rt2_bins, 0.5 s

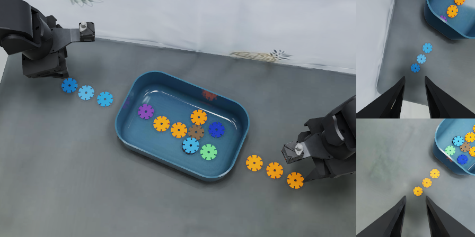R 367 -174 99, -26 34 -90, 88 46 -8, 38. L 500 289 96, 7 -25 -96, -96 -29 1, 39. Camera 100 10 1030, 33 5 -94, 15 -99 0

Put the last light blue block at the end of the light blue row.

0 128 128 128 128 128 128 158 129 128 128 128 128 128 157
